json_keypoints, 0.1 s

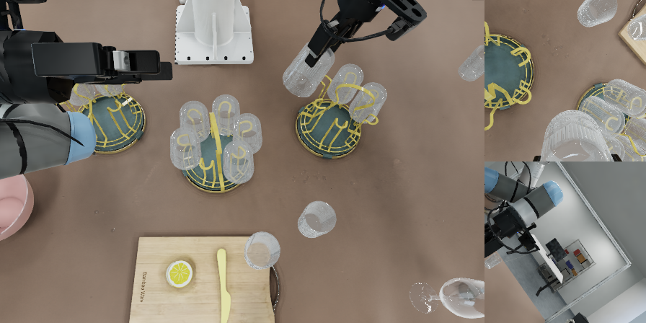R 594 -64 539, 1 100 0, 58 -1 81, 87. L 396 204 336, 6 -27 -96, 61 -75 25, 66. Camera 834 -16 815, -40 9 -91, 7 100 7
{"right": {"points": [593.4, -184.3, 539.0, 563.1, -64.0, 495.6, 625.3, -64.6, 583.0]}, "left": {"points": [388.6, 236.4, 451.4, 422.4, 171.2, 347.1, 369.8, 236.2, 325.2]}}

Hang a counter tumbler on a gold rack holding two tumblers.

{"right": {"points": [593.5, -184.3, 538.9, 563.1, -64.0, 495.4, 625.5, -64.6, 583.0]}, "left": {"points": [331.0, 283.0, 424.8, 342.9, 258.9, 305.6, 306.8, 287.4, 305.1]}}
